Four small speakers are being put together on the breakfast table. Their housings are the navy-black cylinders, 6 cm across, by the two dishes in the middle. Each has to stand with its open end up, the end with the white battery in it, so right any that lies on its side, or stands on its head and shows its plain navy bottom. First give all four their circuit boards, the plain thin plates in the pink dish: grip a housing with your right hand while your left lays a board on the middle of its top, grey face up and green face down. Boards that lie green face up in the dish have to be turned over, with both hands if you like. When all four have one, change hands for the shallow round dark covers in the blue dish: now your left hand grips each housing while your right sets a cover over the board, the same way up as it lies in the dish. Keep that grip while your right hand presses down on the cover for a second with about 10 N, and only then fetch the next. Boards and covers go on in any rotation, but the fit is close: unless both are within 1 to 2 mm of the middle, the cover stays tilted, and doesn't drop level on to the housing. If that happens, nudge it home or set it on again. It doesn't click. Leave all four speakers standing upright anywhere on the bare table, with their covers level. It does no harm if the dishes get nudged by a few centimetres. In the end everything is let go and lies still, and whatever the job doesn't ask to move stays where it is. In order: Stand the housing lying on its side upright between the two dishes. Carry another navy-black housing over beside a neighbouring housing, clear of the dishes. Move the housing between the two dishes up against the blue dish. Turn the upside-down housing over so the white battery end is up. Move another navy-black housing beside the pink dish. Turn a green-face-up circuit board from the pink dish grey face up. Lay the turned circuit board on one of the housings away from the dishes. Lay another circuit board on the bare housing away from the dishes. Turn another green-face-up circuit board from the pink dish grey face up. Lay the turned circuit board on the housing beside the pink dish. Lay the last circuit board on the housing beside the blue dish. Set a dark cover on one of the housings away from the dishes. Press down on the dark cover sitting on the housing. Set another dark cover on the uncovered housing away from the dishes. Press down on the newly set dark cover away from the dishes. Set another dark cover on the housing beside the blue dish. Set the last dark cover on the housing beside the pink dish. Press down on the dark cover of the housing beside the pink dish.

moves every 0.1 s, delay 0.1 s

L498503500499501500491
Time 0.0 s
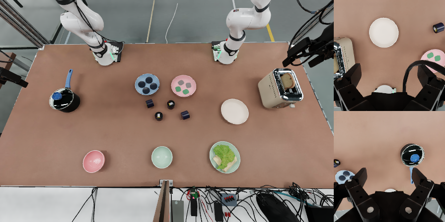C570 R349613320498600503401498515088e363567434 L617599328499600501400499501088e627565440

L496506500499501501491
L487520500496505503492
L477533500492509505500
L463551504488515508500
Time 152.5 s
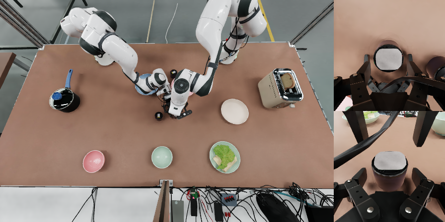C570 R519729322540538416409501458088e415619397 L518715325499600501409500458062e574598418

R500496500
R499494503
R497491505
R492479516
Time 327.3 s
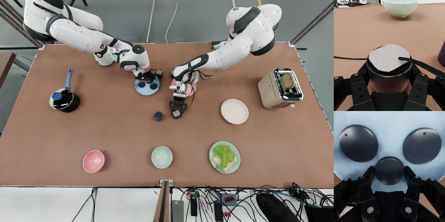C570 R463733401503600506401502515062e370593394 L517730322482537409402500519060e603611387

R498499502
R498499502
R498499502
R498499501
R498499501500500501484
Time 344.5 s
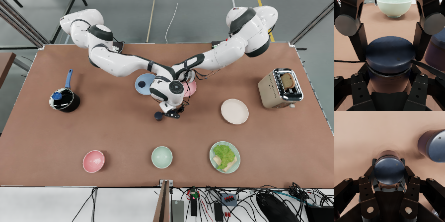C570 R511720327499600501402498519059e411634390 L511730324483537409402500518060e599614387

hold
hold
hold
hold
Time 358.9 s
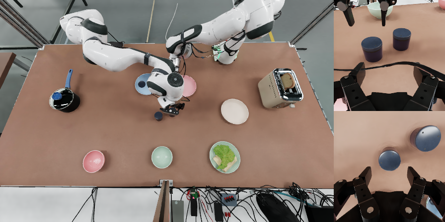C570 R510707330500600501404500527073e406624389 L503710364481542411402501522078e596596400

R465505550500534498500 L486490583495501502500
R459505556500537498500 L486492581496500503500
R456505559500539499500 L485494580497500503500
R456504559500539499500 L483496578497500504500
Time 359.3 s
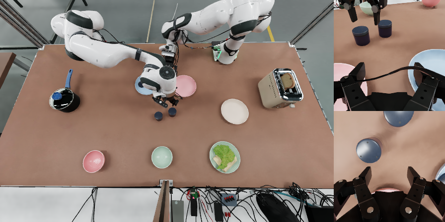C570 R500710345502600503423500563073e392611388 L495708396478540411403502525078e582598409

R458503558499540498500 L481497577497499504500
R461501556499540498500 L482505569497499504500
R463499555499540498500 L484513561497498504500
R464497553498540498500 L490524540498497504500
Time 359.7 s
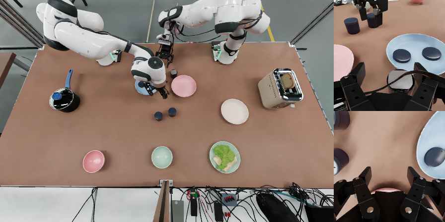C570 R489714362503600504452498587073e381600391 L489709418475540412404502528078e572604415

R466495551497539497500 L495533521498497504500
R469495547497538497500e513434577 L500536503497496504500
R471494543496536497500e531432598 L501533493497497504500
R479498525492529499500 L499519491496498505500
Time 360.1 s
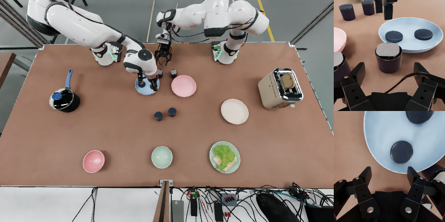C570 R475720384506599512496489599072e379586405 L488722428478542412404504526078e562614420

R489498510488521499500 L495506492495499506500
R505498501488512498500 L493495494495500507500e498508498
R515504499492505496500e528495528 L493489494495501508500e500505497
R520507496495501496500 L494487495495502508500
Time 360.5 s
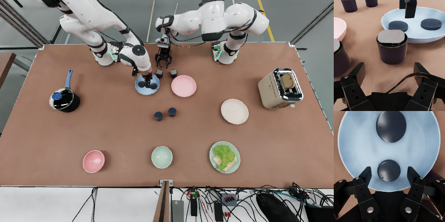C570 R467724388504600502516497599072e389576422 L488727427480542412403505524078e560619420

R522508494497499496500 L495487496495502507500
R523503494498498496500 L496487496496502507500
R525501495498497496500e515505503 L496487496496501507500
R526498497498497496500e514504504 L496487496496501507500e502504493
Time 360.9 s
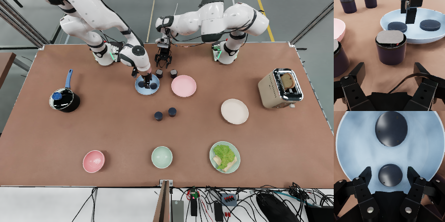C570 R465727388504600501519498598072e392576424 L488727427480542411403505525078e560620420

R527497498498496496500 L496487496496501507500e502504493
R527495498498494496500 L496488496496501507500
R526494496498494495500 L497490495497501506500
R525494495498494495500 L497489494497501506500
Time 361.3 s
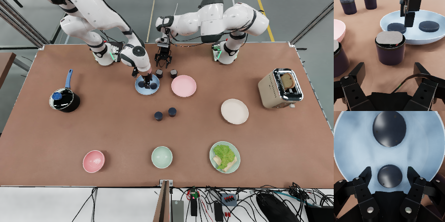C570 R466728388504600501520498598072e393576425 L488726427480541411403505524078e560621420

R525494495498494496500 L496488493497501506500
R524494496498494496500 L496488493497501506500
R524494496498494496500 L496488494497502506500
R524494496498494496500 L496488494497502506500
R524494496498494496500 L496488495497502506500
R524494496498494496500 L497488495497502506500
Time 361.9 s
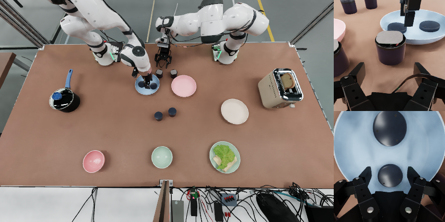C570 R467727388505600501519498598072e394576425 L488726427480541411403505524078e560621419

R522495496498495497500 L497488495497502506500
R517497497499497498500 L497488494497502506500
R510500498 L497488494497502506500
R505502498 L497488494497502506500
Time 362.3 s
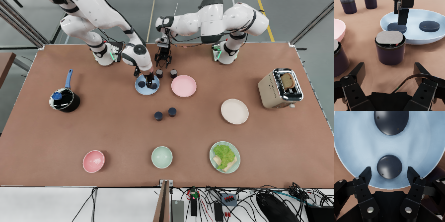C570 R471725388507600499516499599072e394576425 L488726427480541411403504524078e560621419

R504503498 L497488495497502506500
R504503498 L497488495497502506500
R504503499 L499490496497501505500
R504503499 L501492497498501505500
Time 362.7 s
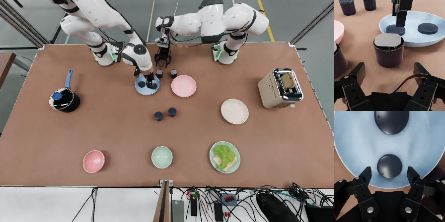C570 R471725387507600499516499599072e394576425 L487725426479540411403503525078e560621419

R504503499 L501492497498501505500
R504503499 L501492497498501505500
R504502499 L501492497498501505500
R504502499 L501492497498501505500
R504502499 L502494498498501504500
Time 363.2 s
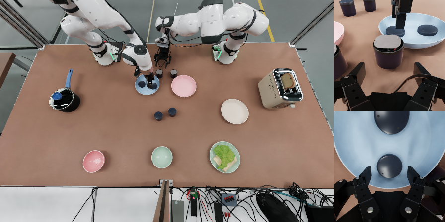C570 R471726387507600500516499599072e394576425 L487724426478539410403502525078e560621419

R503501499 L502496499
R502501499 L501498499
R502501499
hold
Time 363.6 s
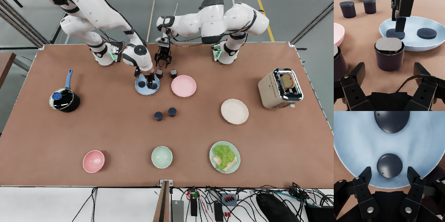C570 R472726387508600500516499599072e395577425 L487724426477538410403500525078e560621418

hold
R502500499
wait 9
R500501501 L500499498
R500502501 L499500497
R500506501 L497503490
R500509501e511503504 L495506483
R501513500e515505504 L494511476e506507486
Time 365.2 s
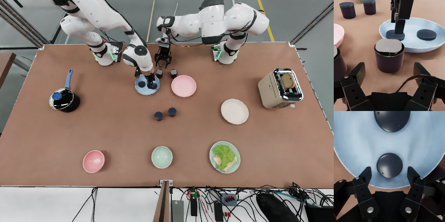C570 R472727387507600500516499599072e396577424 L487724424476536410403499525078e561621417

R502515501 L492515471e507509484
R503513502 L491519471
R503511501 L491521472503501497500
R501508499 L491519479502501496500
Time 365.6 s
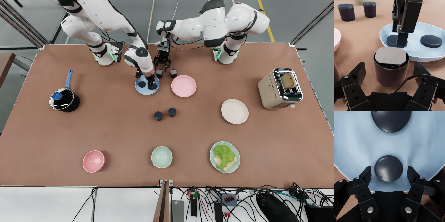C570 R472731388507600500515499599072e400579425 L486726415476535409403497524078e563622414

R501506498e510502507 L491515485502501496500
R501505499e511502510 L491512493501501496500
R502504500 L491510498501501496500e499512495
R502503502 L491509500501501496500e499513495
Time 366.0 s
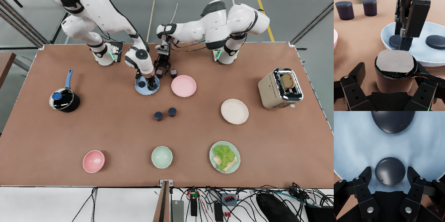C570 R472733387507600500515499599072e402580426 L485727411476535410403497525078e564623411

R501503501 L492509500502501496500
R499503499e506501506 L494509500502500496500
R499502498e507501507 L494507500502500496500
L494506501501500497489
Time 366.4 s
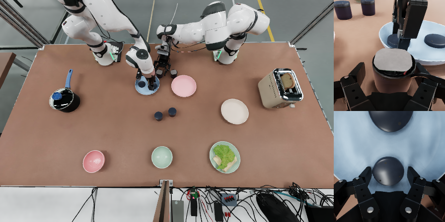C570 R472734387507600500516498599072e404580427 L485728411475536410403498526078e564624410

L494506501501500497489
L494506501501500497489
L495506501501500496500
L496506501501500496500
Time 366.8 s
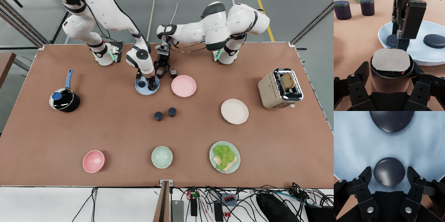C570 R472734387507600500516499599072e405580429 L484728411475536410403498526067e564624410

L496506501501499497500
L496505501501499497500
L496504501
L496504501
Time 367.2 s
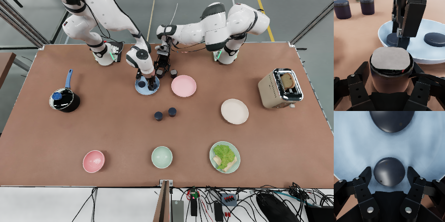C570 R472734387507600500516499599072e405580429 L484729411475536410403498526067e564625410

L496503501
L496503501
L497503501
R501500500500500500494 L497503501
R501500500500500500494 L497503500
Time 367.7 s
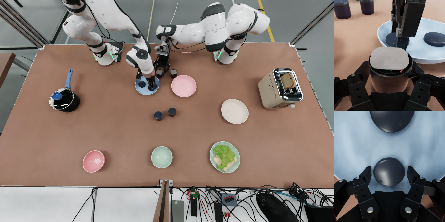C570 R472734387507600500516499599072e405580429 L484729411476536410403499526067e564625410

R501500501500500500495 L498503500
R501502503 L498503500
R501502503 L498502501
R501502503 L498502501
R501502503 L498502501
R501502503 L499502501
R501502503 L499502501
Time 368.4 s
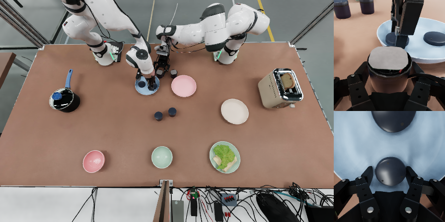C570 R472733387507600500516499599067e405580429 L484729411476537410403499526067e564626410

R501502503 L499502501
R501502503 L499502501
R501502503
R501502503500500500494 L499501500500500499495
R500501501500500500494 L499500500500500500495
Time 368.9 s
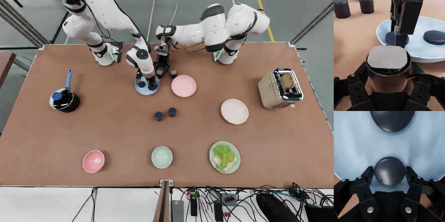C570 R473733387507600500515499599067e405580429 L483730411476537410403500525066e564626410

R499501500500500500495 L500500500500500500495
R499502502
R499502502
R499502502
R499502502
R499502502
R499502502
R499502502
R499502501
R499502501
R499502501 L500500501500500500484
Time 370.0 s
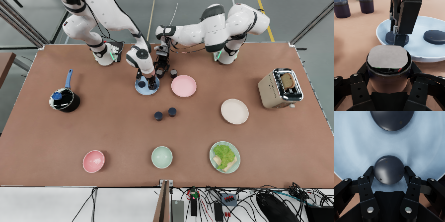C570 R473733387508600499515499599062e405580429 L483730411477537410403500525061e564626410

R499502501 L500500501500500500484
R499502501 L500500501500500500484
R499502501 L500500501500500500486
R499502501 L500500500500500500486
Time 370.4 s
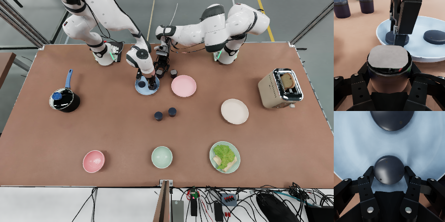C570 R473733387508600499515499599062e405580429 L483730411477537410403500525060e564626410

R499502501 L500500501500500500486
R499502501
R499502501
R499502501
R499502501
R499502501500500500484
R499502501500500500484 L500501501
R499502501500500500484 Le502506495
R498501502500500500486 L500502501e502508495
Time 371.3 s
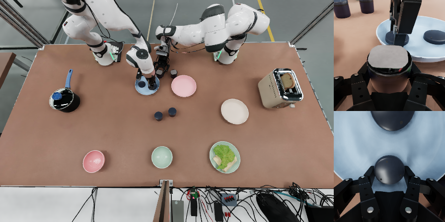C570 R473733387508600499515499599060e405580429 L483730411477537410403500525060e564627410

R498501502500500500486 L500502500
R498501502500500500486e504500507 L500502499
R498501502e504500507 L500502498
R498501502 L500502498
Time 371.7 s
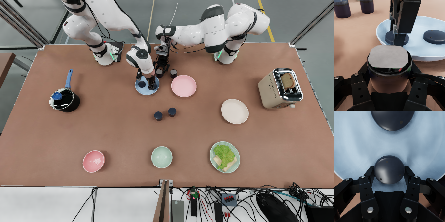C570 R473733387508600500515499599060e405580429 L483730411477537410403500525060e564627410

R498501502 L500502498
R498501502 L500502498
R498501502 L500502498
R498501502 L500502498
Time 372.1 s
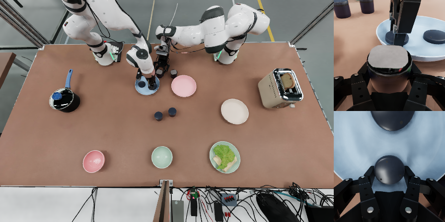C570 R473733387508600499515499599060e406580430 L483730411477537410403500525060e564628409

R498501502 L500502498
R498501502 L500502498
R498501502 L500502499
R498501502 L500502499
R498501502 L500502499
R498501502 L500502499
R498501502 L500502499
R498501502 L500502499
R498501502 L500502499
R498501502 L500502499
R498501502 L500502499
R498501502 L500502499
R498498502 L500502499
R498494502 L500501499
R498478502 L500501500
R498461502
R498442502
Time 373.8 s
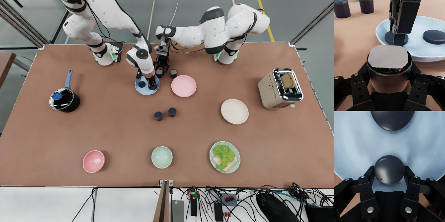C570 R474733388508600500514499599060e404579431 L483730411477537410403500525060e564629409

R496425499 Le502504495
R493422496 Le503505495
R490427496499501500490
R490447500499495501490 L502501501
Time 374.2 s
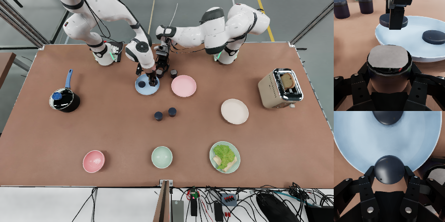C570 R476716389508600501513498599060e398574436 L483730411476537410403500526060e564629409

R491465505498488501490 L502501501
R493480511498477502490 L502501501
R496487516497470503490 L502501501
R498488520497464503490 L502501501
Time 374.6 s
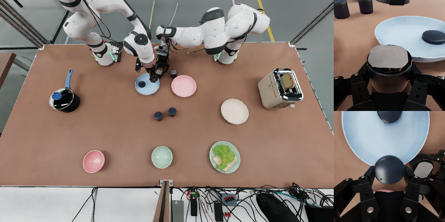C570 R477711393508600502494498600060e393571440 L483730411476537410403500526060e565629408

R500488521497462503490 L502501501e504509492
R500487520497460502490 L502501501e504509492
R501486519496460502490 L503501501
R501486517496460502490 L503501502
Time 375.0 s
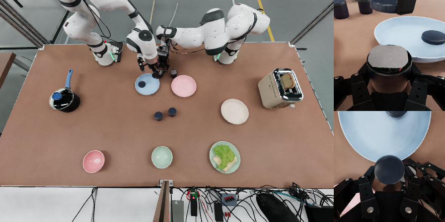C570 R480711401506600504454500589060e394571441 L483730411476537410403500526060e565630408

R501486517496460503490 L503501502
R502486517496460503490 L503501502
R503485516496460503490 L503501502
R504486514496461502490 L503501502
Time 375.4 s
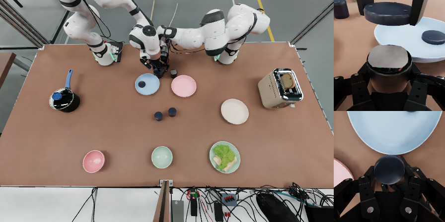C570 R483711410503600504421500562060e395571443 L483730411476537410403500526060e565631407

R505487513496463502490 L503501502
R503496507496470502490 L503501502e503508493
R501505502497477502490 L503501502e504509493
R499512496497486502490 L503501502
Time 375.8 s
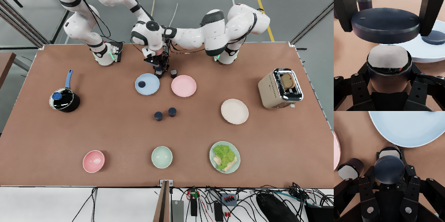C570 R485712417502600503405501532060e396572443 L482730411476536410404500526060e565631407

R499517491497493501490 L504501502
R501514488497497500490 L504501502
R501510487497499500490 L504501502
R501503487 L504501502
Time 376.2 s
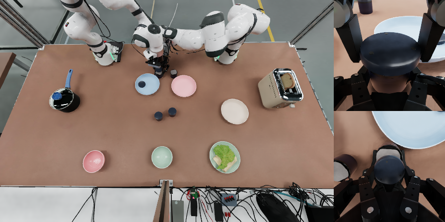C570 R484719418500600503403499526060e400574442 L482730411476537410403500526060e565632406

R501498486 L504501502
R502493486497500500490 L504501502
R501491486497500499490 L504501502
R501490486497500499490 L504501502
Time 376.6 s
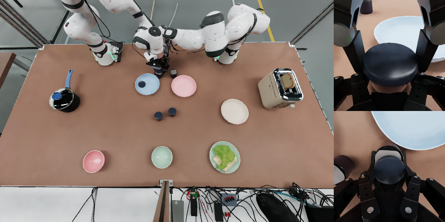C570 R484721418500600503403499526060e402575441 L482730411476537410403500526060e565632406

R500490486497500499490 L504501502
R500490486497500500490 L504501502
R500490486497500500490 L504501502
R500490486497500500490 L504501502
R500491486497500500490 L504501502
R499491486497500500490 L504501502
R499491488 L504501502
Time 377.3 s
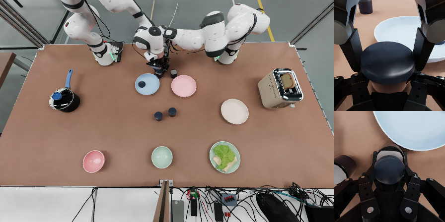C570 R485721417500600503403500525060e402575441 L482730411476537410403500526060e565632406

R498492489 L504501502
R498492490 L504501502
R497492490 L504501502
R497492490 L504501502
R497493491 L504501502
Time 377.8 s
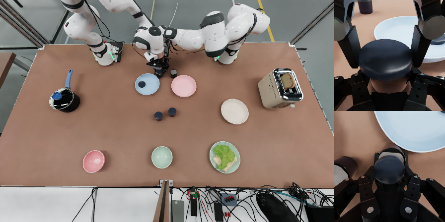C570 R485720416501600502403500525060e402575441 L482730411476537410403500526060e565632406

R497493493 L504501502
R497493494 L504501502
R497493494 L504501502
R497493494 L504501502
R497494495 L504501502
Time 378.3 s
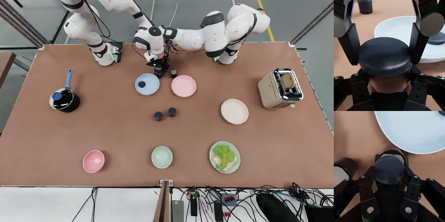C570 R485720415501600501403500525060e401575441 L482730411476537410403500526060e565632406

R497494498 L504501502
R497495500 L504501502
R497495501 L504501502
R497496501 L504501502
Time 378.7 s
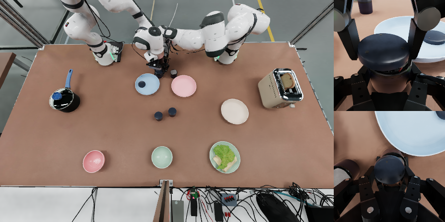C570 R485719414501600501403500525060e401574441 L482730411476537410403500526060e565632406

R497496501 L504501502
R497496501 L504501502
R497496501 L504501502
R497496501 L504501502
R497497501 L504501502
R498498501 L504501502
R498499501 L504501502
R498501502 L504501502
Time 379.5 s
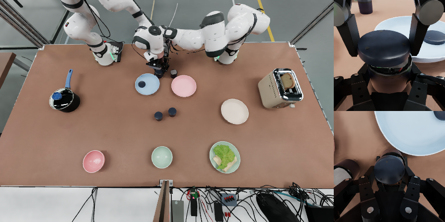C570 R485718414500600501403500525060e401574441 L482730411476537410403500526060e565632406

R498501502 L504501502
R498501502 L504501502
R498501502 L504501502
R498501502 L504501502
R498501502 L504501502
R498501502 L504501502
R498501502 L504501502
R498501501 L504501502
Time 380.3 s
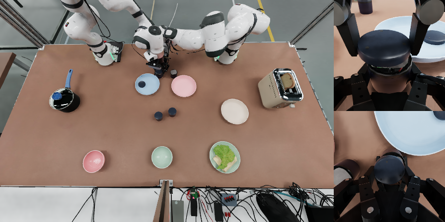C570 R485718415500600501403500526060e400574441 L482730411476537410403500526060e565632406

L504501502
L504501502
L504501502
L504501502
L504501502
L504501502
L504501502
L504501502
L504501502
L503501502
L503501502
R500501499 L502501501
R500502499 L500501500
R500503499
R500503499
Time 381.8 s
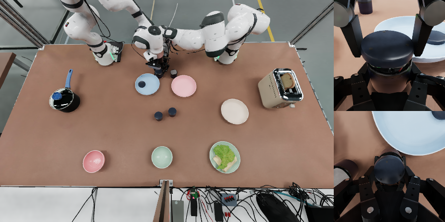C570 R484719415500600501403500526060e400574441 L482730411476536410403500526060e566632406

R501503499
R501504499
R501504498
R501505498
R501505498
R502505498
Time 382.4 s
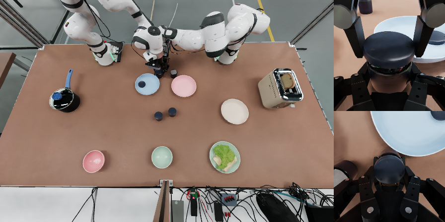C570 R483719414500600501403500526060e400574441 L482730411476537410403500526060e566632406

R502505499
R502505499 Le502507495
R502505499 Le502507495
R503505499
R503504499
